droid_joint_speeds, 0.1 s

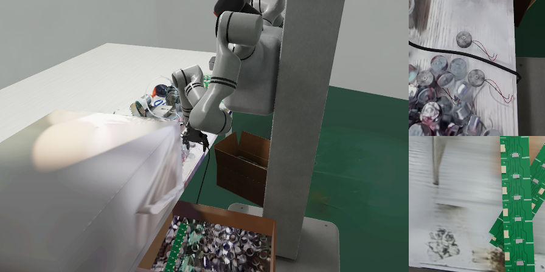R joints -9 81 -105 -119 -131 -90 195, 150 -347 53, 1 0 -100, 15 -99 0, 30. L joints -4 -103 121 124 138 92 -142, 159 121 60, 1 -31 -95, -100 -5 0, 59. Camera -219 1145 721, 28 -83 -49, -95 -32 0

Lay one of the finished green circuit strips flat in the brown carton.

[-0.17, -0.20, -0.20, -0.16, -0.01, 0.21, -0.62, 1.00, 0.00, 0.00, 0.00, 0.00, 0.00, 0.00, 0.00, 0.10]
